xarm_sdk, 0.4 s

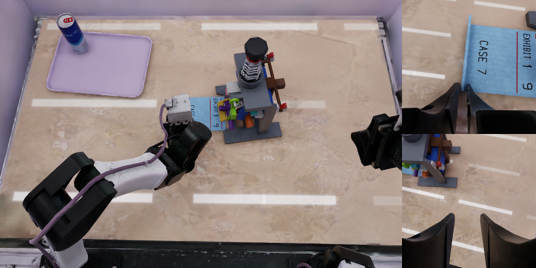R 248 -305 304, 83 23 -51, 25 -97 -4, 35. L 371 69 30, 86 10 -50, 14 -99 3, 8. Camera 1 -10 907, 37 3 -93, 2 -100 -2
right.set_servo_cartesian([248.0, -305.4, 304.2, -175.2, -59.1, 10.2])
right.set_gripper_position(347)
left.set_servo_cartesian([370.6, 68.9, 29.9, 176.5, -59.7, 11.0])
left.set_gripper_position(81)

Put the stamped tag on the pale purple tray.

right.set_servo_cartesian([234.2, -330.8, 283.5, -178.5, -54.1, 3.6])
right.set_gripper_position(398)
left.set_servo_cartesian([370.8, 74.8, 25.6, 179.6, -59.5, 8.8])
left.set_gripper_position(68)
